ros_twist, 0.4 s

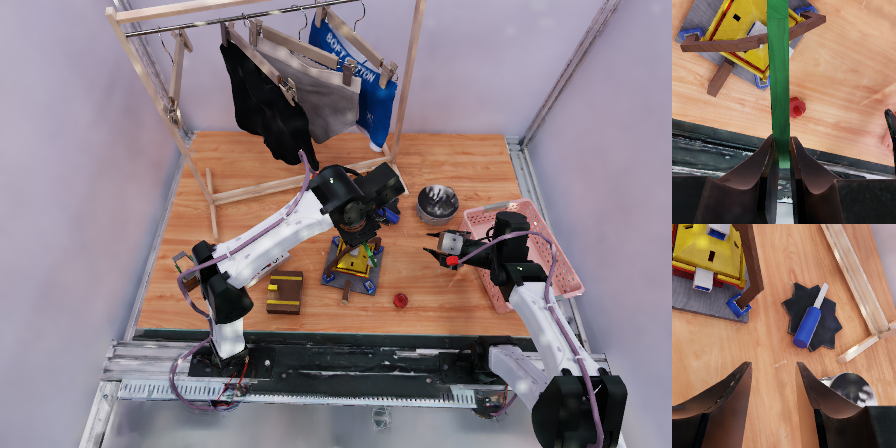R 257 -171 171, 40 86 -32, 82 -18 55, 30. L 227 -2 243, 41 -6 -91, 42 -87 25, 8. Camera -165 40 956, 51 2 -86, 2 -100 -1

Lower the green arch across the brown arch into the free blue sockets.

right_twist: {linear: {x: 0.000, y: 0.000, z: 0.000}, angular: {x: 0.00, y: 0.00, z: 0.00}}
right_gripper: {position: 0.030}
left_twist: {linear: {x: -0.024, y: -0.019, z: -0.060}, angular: {x: 0.10, y: -0.01, z: 0.09}}
left_gripper: {position: 0.000}
